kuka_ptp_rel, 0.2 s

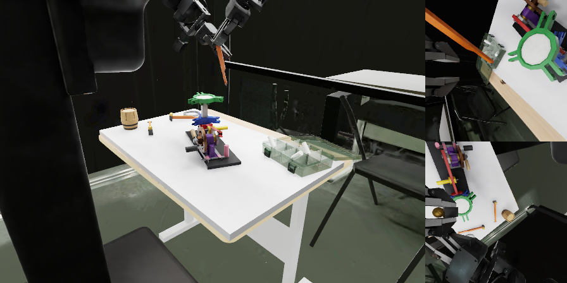R joints 120 -127 -114 -126 -10 7 66, 315 -12 364, -18 62 -77, 60 69 41, 18. L joints 95 123 84 -128 -92 -37 -15, 388 39 306, 35 -61 -71, 87 50 -1, 26. Camera -279 -695 402, 59 71 -40, 77 -64 0

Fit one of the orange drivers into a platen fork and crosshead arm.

R: PTP_REL {A1 -1.21, A2 3.66, A3 1.45, A4 3.00, A5 -4.05, A6 -3.26, A7 0.08}
R: GRIP(0.0)
L: PTP_REL {A1 0.04, A2 -0.01, A3 -0.02, A4 -0.12, A5 0.04, A6 0.03, A7 -0.14}
L: GRIP(25.8)
